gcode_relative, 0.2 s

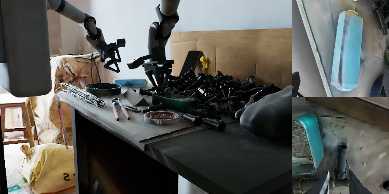R 411 -4 44, 0 -16 -99, 2 99 -16, 21. L 471 383 88, 30 -68 -67, -34 -73 59, 89. Camera -178 -750 210, 57 80 -20, 82 -58 0

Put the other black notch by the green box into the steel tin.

T1 G91 G1 X-0.3 Y0.2 Z0.1 A-0.1 B-0.1 C-0.3 S21.1
